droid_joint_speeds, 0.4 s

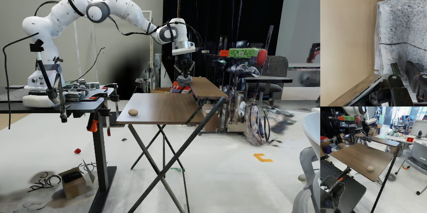R joints -1 60 16 -61 -20 130 -71, 813 111 170, 18 0 -98, -98 5 -18, 15. Camera 697 -1203 357, -4 96 -28, 100 4 0

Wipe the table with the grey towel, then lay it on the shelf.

[0.01, 0.00, -0.01, 0.01, 0.01, -0.01, 0.00, 1.00]
